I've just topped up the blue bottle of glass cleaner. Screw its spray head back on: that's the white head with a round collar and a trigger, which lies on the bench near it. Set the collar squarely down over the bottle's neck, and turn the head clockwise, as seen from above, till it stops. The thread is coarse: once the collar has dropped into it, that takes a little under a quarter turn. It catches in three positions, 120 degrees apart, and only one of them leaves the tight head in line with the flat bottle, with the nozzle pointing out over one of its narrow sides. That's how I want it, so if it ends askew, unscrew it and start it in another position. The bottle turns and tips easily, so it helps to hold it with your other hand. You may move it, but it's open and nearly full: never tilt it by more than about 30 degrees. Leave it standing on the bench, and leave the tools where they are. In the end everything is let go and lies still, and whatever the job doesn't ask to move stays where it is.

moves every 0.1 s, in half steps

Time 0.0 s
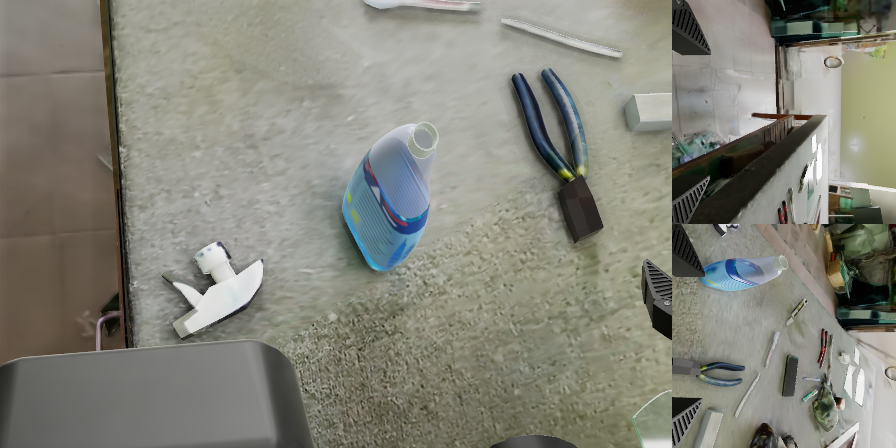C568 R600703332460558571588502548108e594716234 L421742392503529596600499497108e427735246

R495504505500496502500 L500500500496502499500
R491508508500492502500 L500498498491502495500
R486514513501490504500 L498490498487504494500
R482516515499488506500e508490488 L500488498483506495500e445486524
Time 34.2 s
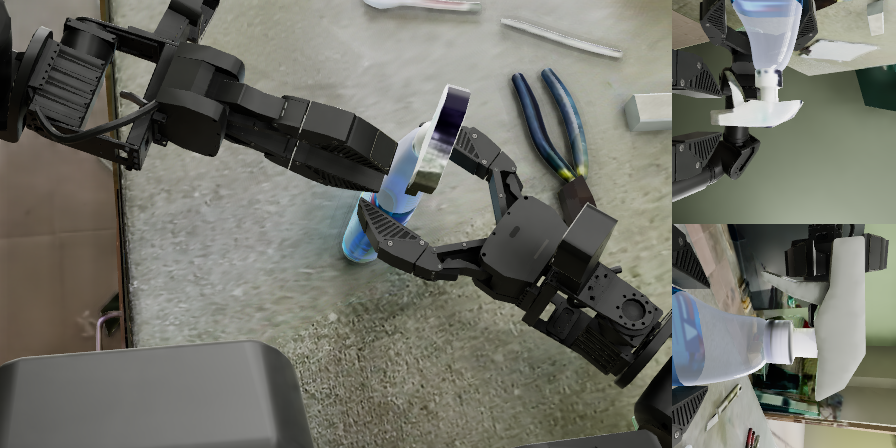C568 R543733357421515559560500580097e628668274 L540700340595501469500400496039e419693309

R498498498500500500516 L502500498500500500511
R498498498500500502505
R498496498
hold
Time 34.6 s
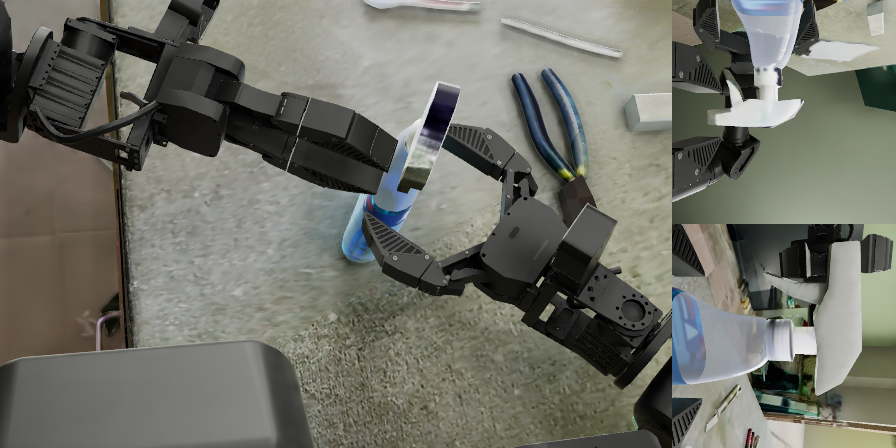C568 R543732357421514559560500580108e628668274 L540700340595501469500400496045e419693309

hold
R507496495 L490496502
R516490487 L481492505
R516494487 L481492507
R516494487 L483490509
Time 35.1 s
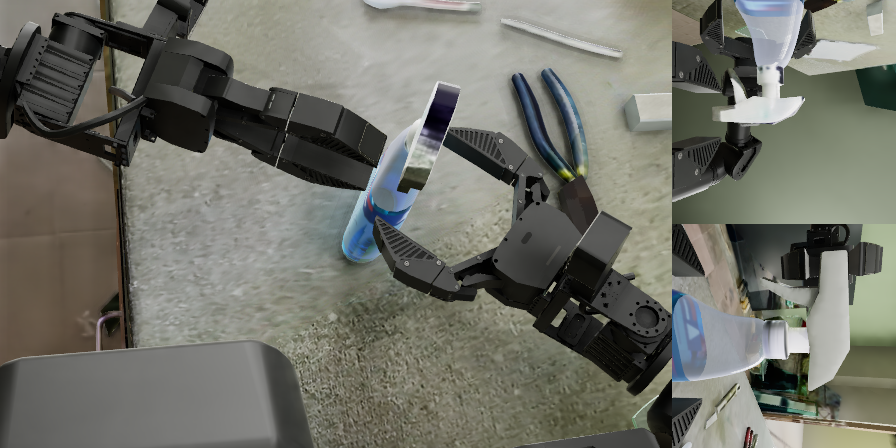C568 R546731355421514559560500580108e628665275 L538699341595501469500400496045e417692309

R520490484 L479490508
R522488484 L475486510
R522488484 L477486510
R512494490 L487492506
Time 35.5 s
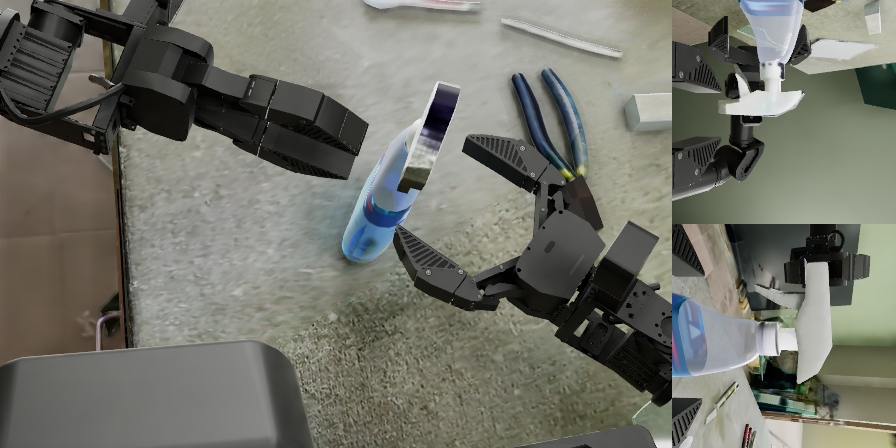C568 R550728353421514559560500580108e628659277 L534697342595501469499400496045e415690309

R521478482 L477476510
R534456474 L462458513
R539450469 L454446518
R537454469 L460446515
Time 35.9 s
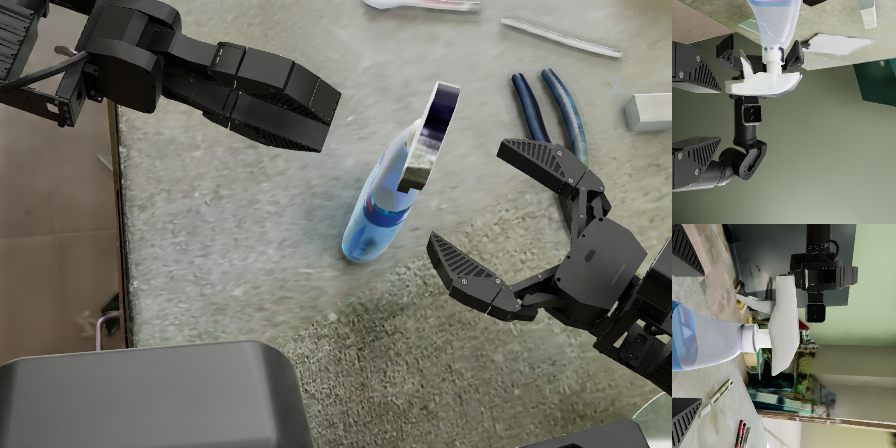C568 R556719348420513559560500580108e627649280 L527688344595500469499400497045e411686309

R530464477 L469458511
R524474484 L475472508
R510486490 L487488504
R503496495 L496496503
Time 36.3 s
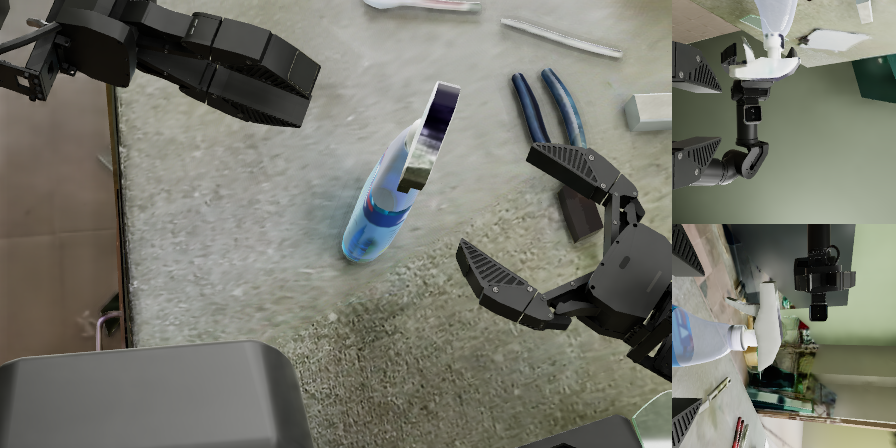C568 R560714345421514559560500580108e625642282 L523683346595500469499400496045e409683310

hold
hold
hold
hold
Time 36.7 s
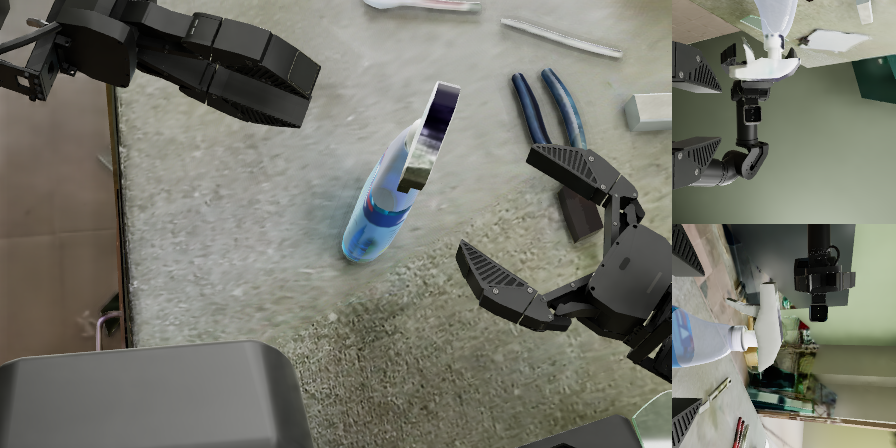C568 R560714345421514559560500580108e625642282 L523683346595501469499400496045e409683310

hold
hold
hold
hold
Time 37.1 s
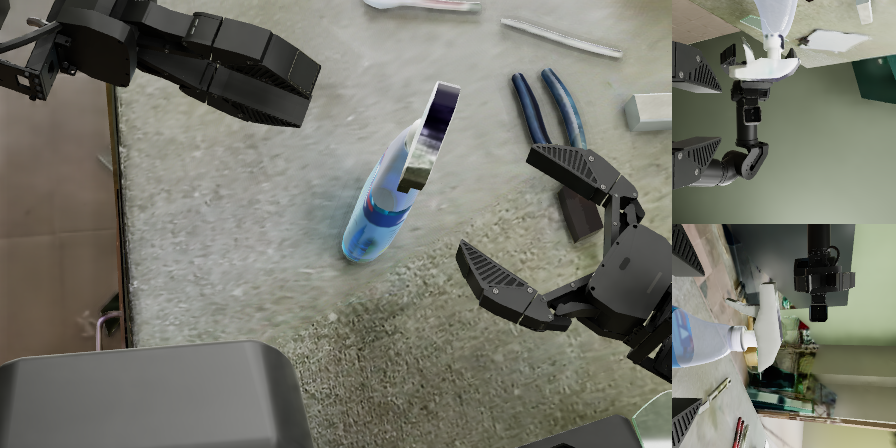C568 R560714345421514559560500580108e625642282 L523683346595501469500400496045e409683310

hold
hold
hold
hold
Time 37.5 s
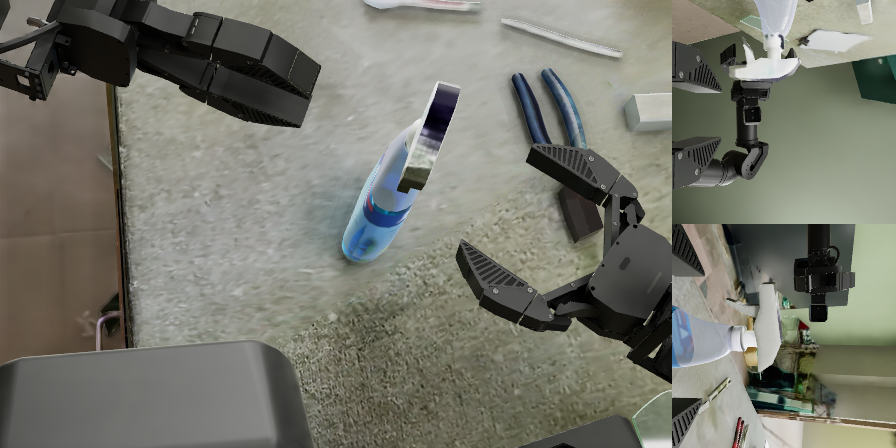C568 R560714345421514559560500580108e625642282 L523683346595501469500400496045e409683310

done
